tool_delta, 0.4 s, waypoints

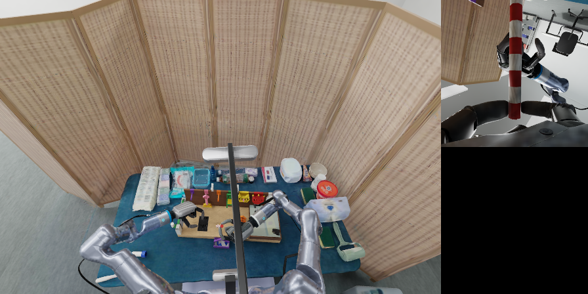R -20 928 393, -90 -2 42, -41 30 -86, 11, tips -9 103 111, -23 122 133, -28 81 85, -45 82 78, -63 85 73. L -127 998 441, 66 62 -41, 61 -13 78, 33, tips -4 91 123, 14 123 147, 16 84 79, 34 90 74, 51 88 66. Camera 1252, -2 73 69, 100 2 0

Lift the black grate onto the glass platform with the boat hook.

R500500500500500500489t500500501i500500500m500500500 L472546558516468510498
